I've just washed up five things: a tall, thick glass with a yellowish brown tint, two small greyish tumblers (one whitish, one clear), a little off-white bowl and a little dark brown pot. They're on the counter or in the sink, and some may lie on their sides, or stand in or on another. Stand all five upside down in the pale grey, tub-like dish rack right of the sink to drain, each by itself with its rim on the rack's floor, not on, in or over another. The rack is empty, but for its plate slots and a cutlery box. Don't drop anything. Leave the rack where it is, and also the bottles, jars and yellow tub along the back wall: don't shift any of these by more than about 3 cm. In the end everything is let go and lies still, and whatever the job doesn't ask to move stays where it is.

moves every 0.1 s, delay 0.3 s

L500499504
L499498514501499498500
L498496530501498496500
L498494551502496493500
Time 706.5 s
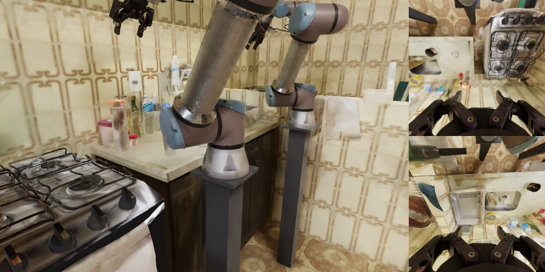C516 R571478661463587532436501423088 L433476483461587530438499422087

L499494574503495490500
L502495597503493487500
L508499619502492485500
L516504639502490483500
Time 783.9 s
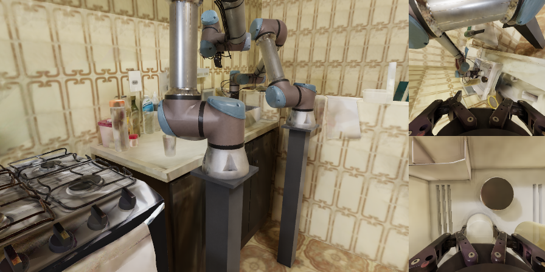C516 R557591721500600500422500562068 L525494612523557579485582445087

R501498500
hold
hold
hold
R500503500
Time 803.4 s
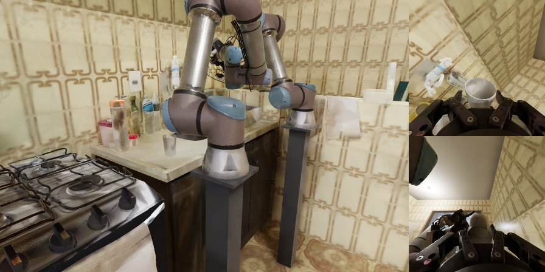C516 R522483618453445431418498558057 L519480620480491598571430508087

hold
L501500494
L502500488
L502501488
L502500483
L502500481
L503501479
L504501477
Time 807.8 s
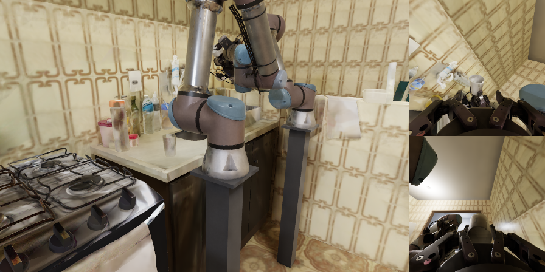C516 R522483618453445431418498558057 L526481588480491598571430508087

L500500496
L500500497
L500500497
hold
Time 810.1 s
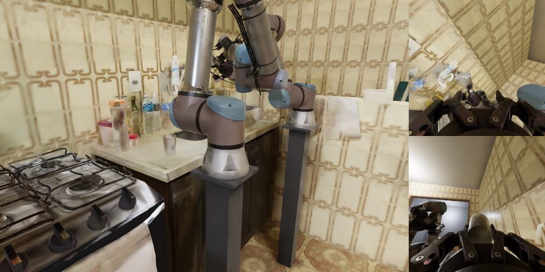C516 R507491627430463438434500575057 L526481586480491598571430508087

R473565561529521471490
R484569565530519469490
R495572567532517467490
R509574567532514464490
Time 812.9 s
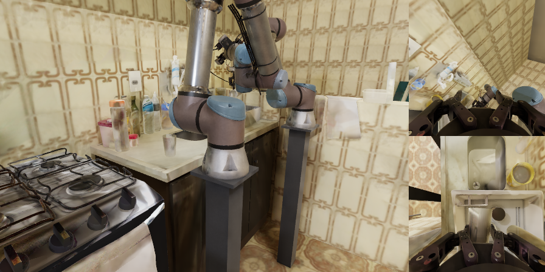C516 R559545694500600500422500562057 L526481586480491598571430508087

hold
R500497498500499501490
R498493495
R496484488498496502490
R494476481497495502490
R492465473495492503490
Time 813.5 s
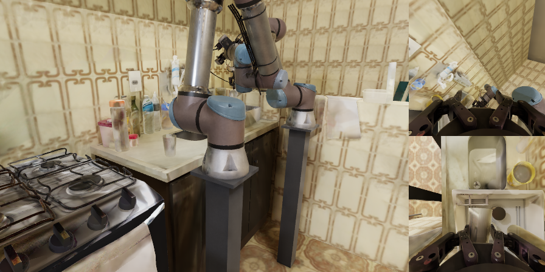C516 R560545694500600500421500562057 L526481586480491598571430508087

R490457468494491503490
R489451464494489504490
R489448461493489504490
R488446460493488505490
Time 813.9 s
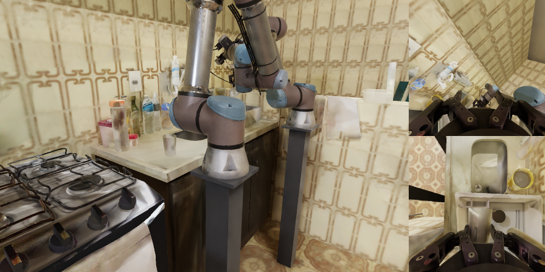C516 R559540691499600497419501559057 L526481586480491598571430508087

R488445459493488505490
R488445458493488505490
R488445458493488505490
R488445458493488504490
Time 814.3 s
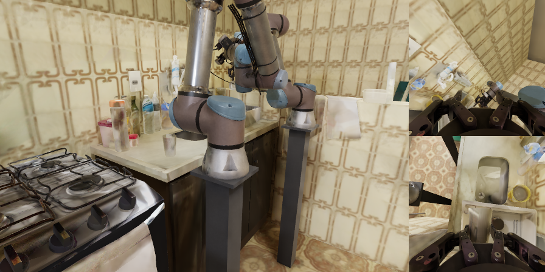C516 R556528682497600491414502551057 L526481586480491598571430508087

R488445458493488504490
R489449461493489504490
R490453464494490504490
R491462471495492503490
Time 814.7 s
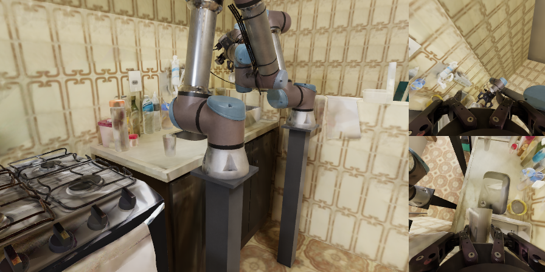C516 R554516672494599485409501542057 L526481586480491598571430508087

R493470477496494503490
R495480484498496502490
R497487490499497501490
R498492494
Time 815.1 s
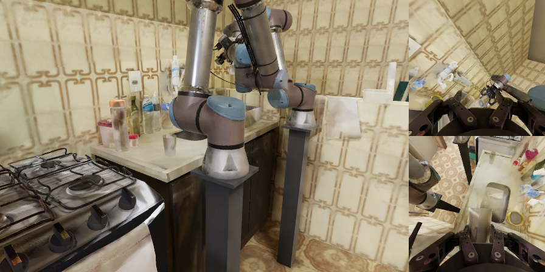C516 R551504664493597479406501534057 L526481586480491598571430508087

R499496497
R499497498
R499498498
R499499499
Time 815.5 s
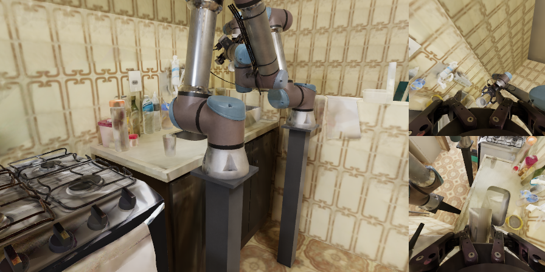C516 R551501661493597477405500532057 L526481586480491598571430508087

hold
hold
L502500504499501501500
L508500513499503501500
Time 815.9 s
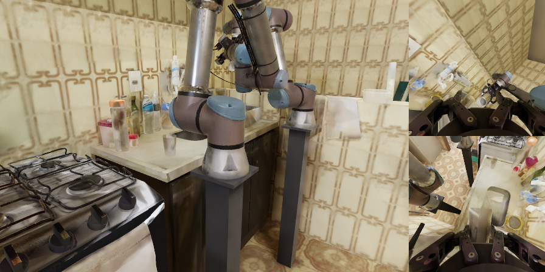C516 R550500661493597477405500531057 L526481586480491598571430508087

L517500528498506502500
L527501545497510503500
L535505562495514504500
L540509577493517504500
L541515587491520504500
L539521593489522503500
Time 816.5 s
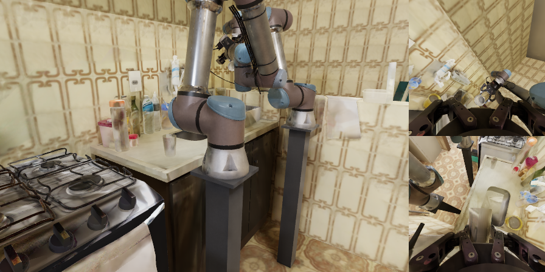C516 R550500661493597477405500531057 L530481592485492599572431506087

L533526595488523502500
L526530592486523500500
L518533585486522499500
L510533576486521497500
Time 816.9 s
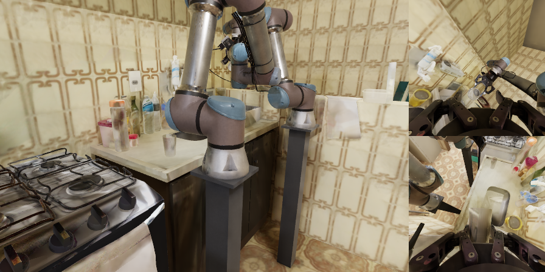C516 R550500661493597477405500531057 L540483611501499600575434499087

L504531564487518497500
L499527551489515496500
L497520536492511497500
L497513523494507498500
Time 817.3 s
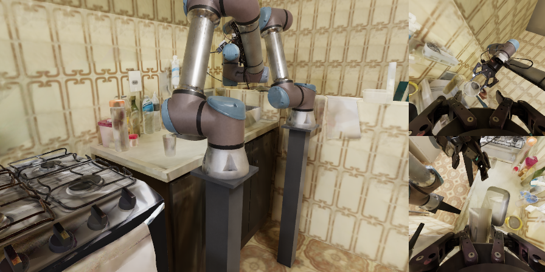C516 R550500661493597477405500531057 L545491632519510598574433492087

L498508513497504499500
L499505507498502499500
L500503504
L500502502
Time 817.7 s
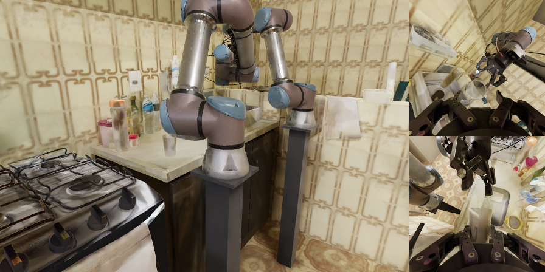C516 R550500661493597477405500531057 L545496642529516594571431490087

hold
hold
hold
hold
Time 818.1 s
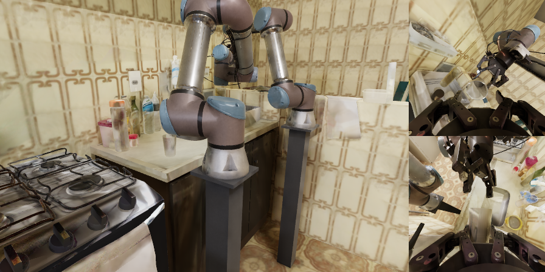C516 R550500661493597477405500531057 L545497643531517594571430490087

hold
L501500503502501500500
L501501505503501499500
L502502509505501499500
L503503512506501498500
L503503512506501498500
L503503512506501498500
L503503512505501498500
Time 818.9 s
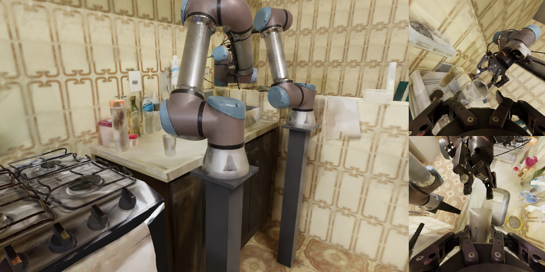C516 R550500661493597477405500531057 L545497644531516594570430488087

L503502511504501499500
L502502510503500499500
L503501509
L503501508
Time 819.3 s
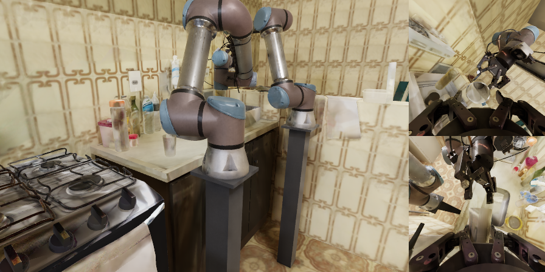C516 R550500661493597477405500531057 L546498647532511594569430484087

L503500508
L503500508
L503500507
L502500506
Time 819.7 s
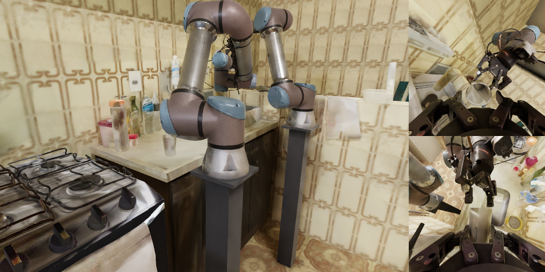C516 R550500661493597477405500531057 L546499650533509594569429483087

L502500505
L502500505
L502500505
L502501504
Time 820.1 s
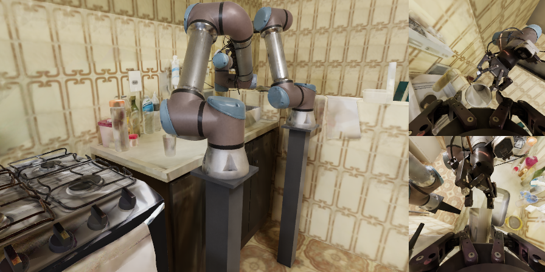C516 R550500661493597477405500531057 L547499652533508594569429483087

L502501504
L502501504
L502500504
L502500504
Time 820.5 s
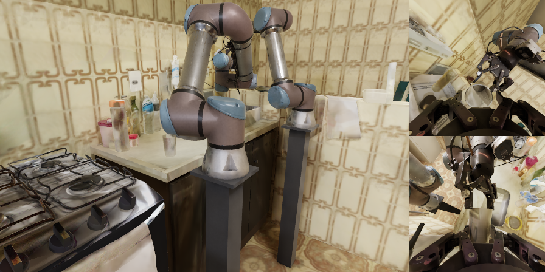C516 R550500661493597477405500531057 L547499653533508594569429483087

L502500503
L502500503
L502500503
L502500504
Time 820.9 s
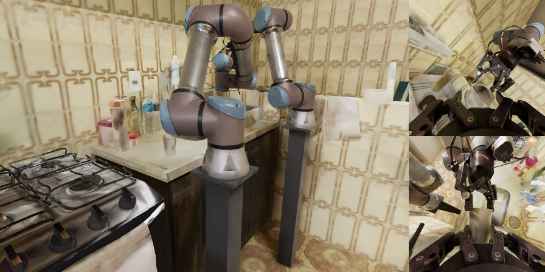C516 R550500661493597477405500531057 L547499654533508594569429483087

L502500504
L502500503
L502500502
hold
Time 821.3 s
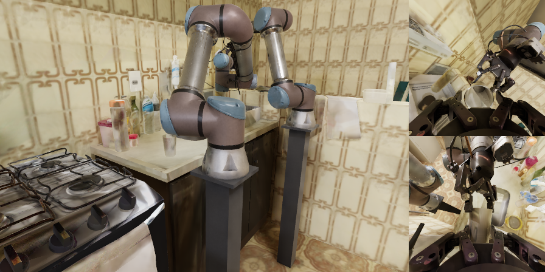C516 R550500661493597477405500531057 L548499654533508594569429483087

L501500501500500500460
L501500500500500500460
L500500500500500500460
hold
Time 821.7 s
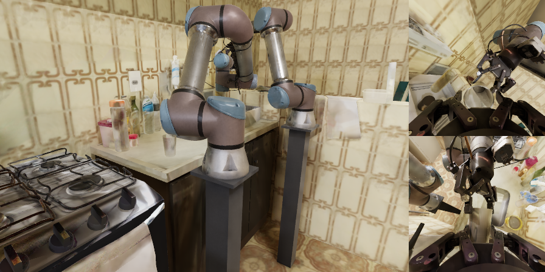C516 R550500661493597477405500531057 L548499655533508594569429483087

L500500500500500500460
L500500499500501500460
L500500499500501500460
L500500499500501500460
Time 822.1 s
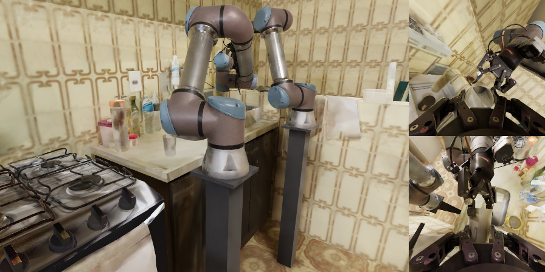C516 R550500661493597477405500531057 L548499655532508594569429483071

hold
hold
hold
hold
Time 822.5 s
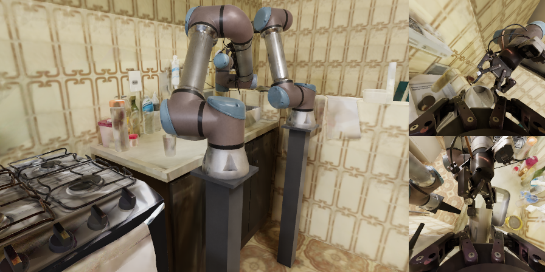C516 R550500661493597477405500531057 L548499655533508594569429483071

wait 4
R500500500500500500524
R500500500500500500524
R500500500500500500524
R500500500500500500524
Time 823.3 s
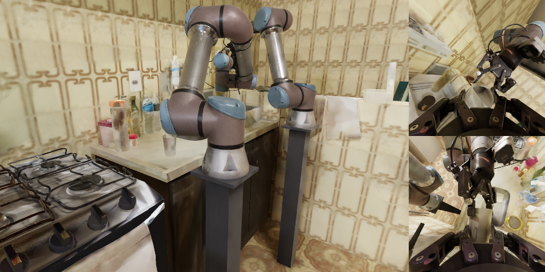C516 R550500661493597477405500531057 L548499655533509594568429482071

R500500500500500500523
R501500500500500500507
hold
hold
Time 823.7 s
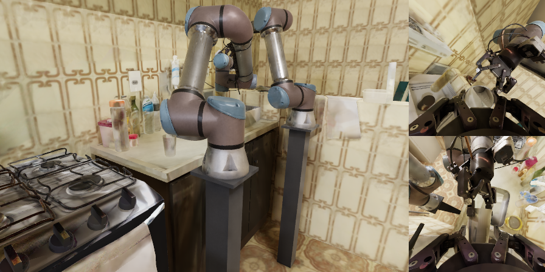C516 R550500661492597477405500531077 L548499655533509594568429482071

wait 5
R500500500495500502500 L500500500503500499490
R499500499491501503500 L500501500506500498490
R499500499483501506500 L500502500510500497490
R498501499477501508500 L500504500513500495490
R498501498473500509500 L500504500515500495490
R498501499472500510500 L500505501516500494490
